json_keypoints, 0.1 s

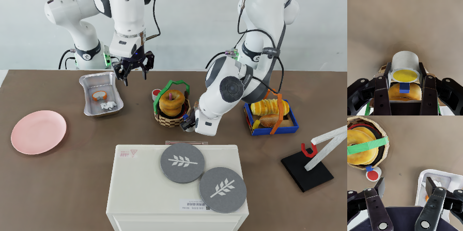R 394 -140 196, 2 -1 -100, 45 -90 1, 66. L 477 58 46, -31 -24 -92, 61 -79 1, 45. Camera 1059 -40 887, -59 4 -80, 2 100 3
{"right": {"points": [391.8, -139.7, 316.3, 374.7, -101.8, 195.7, 413.2, -179.1, 196.9]}, "left": {"points": [513.3, 86.7, 156.1, 496.3, 31.8, 45.8, 456.9, 83.3, 45.4]}}

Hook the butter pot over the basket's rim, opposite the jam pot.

{"right": {"points": [391.9, -139.5, 316.2, 374.7, -101.6, 195.6, 413.3, -179.0, 196.8]}, "left": {"points": [511.2, 91.2, 155.1, 481.4, 52.6, 44.8, 466.5, 72.0, 44.8]}}
